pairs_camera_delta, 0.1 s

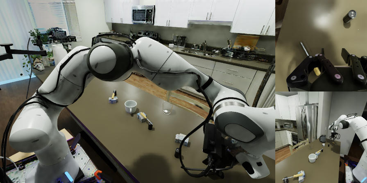R 278 315 549, -30 73 61, 47 -44 76, 50. Camera 628, 2 -87 -49

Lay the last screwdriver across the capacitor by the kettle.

position x=+30 y=+36 z=-47 rotation rx=-5.0 ry=-12.6 rz=-21.0 grip=-1
